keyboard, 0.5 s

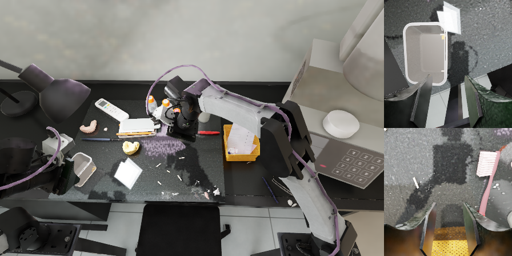R -34 611 387, -35 93 2, 8 1 100, 38. L -387 564 228, 23 77 60, 89 8 -44, 46. Camera 663, -2 81 58, 100 2 0

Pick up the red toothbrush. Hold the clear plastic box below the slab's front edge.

R> d8 f12 w38 i12 e1 l3 x6 L> a2 f21 w7 x1
